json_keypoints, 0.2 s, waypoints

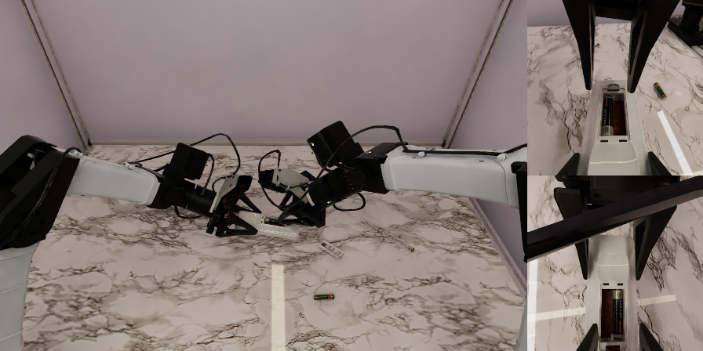R 327 -40 136, 17 66 -73, 98 -13 12, 32. L 334 22 105, -13 -92 -38, -99 13 1, 51. Camera -170 -6 676, 75 1 -66, 1 -100 0
{"right": {"points": [306.4, -119.2, 224.0, 301.9, -36.9, 133.1, 352.8, -43.4, 139.3]}, "left": {"points": [348.9, 131.6, 150.2, 298.6, 26.3, 105.0, 369.0, 17.1, 104.0]}}

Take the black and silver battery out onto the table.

{"right": {"points": [313.4, -115.4, 220.6, 309.6, -29.8, 132.6, 360.6, -37.0, 138.7]}, "left": {"points": [348.9, 131.6, 150.3, 319.3, 23.6, 104.8, 348.4, 19.8, 104.4]}}
